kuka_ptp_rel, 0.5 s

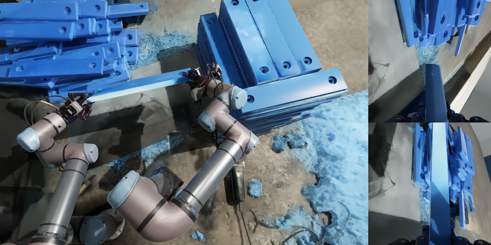R joints 32 -101 113 -105 -33 24, 518 -374 354, 73 40 -55, 62 -4 79, 26. L joints 73 -95 121 -173 -116 81, 547 60 358, 59 -65 -49, 62 -4 79, 26. Camera 58 -217 1265, 27 -8 -96, -30 -95 0

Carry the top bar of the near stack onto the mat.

R: PTP_REL {A1 2.41, A2 0.92, A3 2.38, A4 -6.43, A5 -0.39, A6 3.60}
R: GRIP(0.4)
L: PTP_REL {A1 2.01, A2 1.89, A3 0.67, A4 -2.22, A5 -0.63, A6 1.16}
L: GRIP(0.0)
